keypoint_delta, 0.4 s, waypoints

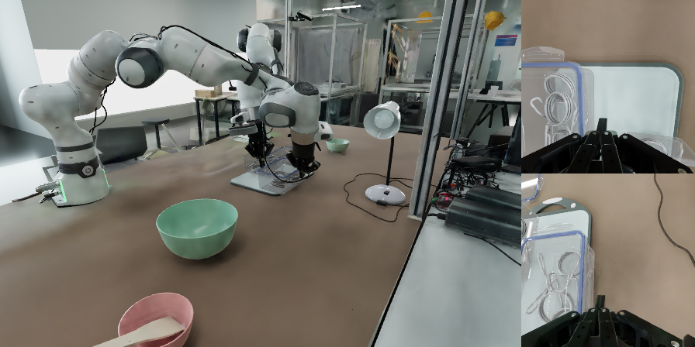R 148 393 1018, 7 90 43, 81 21 -55, 0. L 5 389 1123, 17 98 -12, -81 20 55, 0. Camera 465, 0 36 93, 100 1 0

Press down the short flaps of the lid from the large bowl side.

R480463456487498504509505485 L497450519483503506511497493
